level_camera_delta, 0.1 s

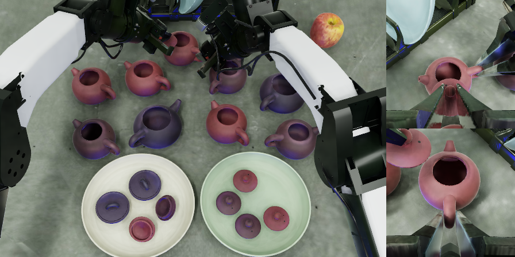R 26 679 602, -55 73 40, 58 0 81, 12. L -53 621 603, 54 68 50, 69 -1 -73, 12. Camera 724, 1 85 52, 100 -1 0

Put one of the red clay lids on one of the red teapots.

R498500495499498501488 L500500500500500500488
